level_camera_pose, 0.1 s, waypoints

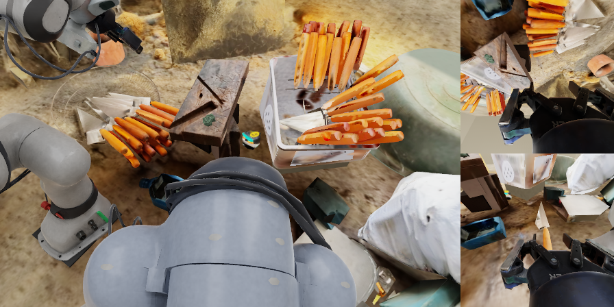R -58 863 313, 63 53 57, 67 1 -74, 70. L -278 562 807, 29 87 40, -81 0 59, 88. Camera 958, 0 79 61, 100 0 0
R486716328563553557567501426070 L431640452529587540419500559088

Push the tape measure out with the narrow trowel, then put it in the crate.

R484717326563550559568501427070
